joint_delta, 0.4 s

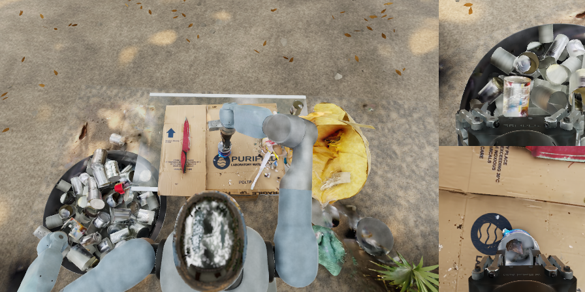R joints 49 87 -115 70 69 -20 -43, 537 -16 513, -2 9 -100, 99 17 0, 38. L joints -43 34 110 -91 -108 13 -22, 128 747 408, 28 42 -86, 83 -56 0, 97. Camera -26 -28 1692, 43 3 -90, 2 -100 -2

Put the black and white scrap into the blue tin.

R537480526520483480466499 L500500500500500500500501
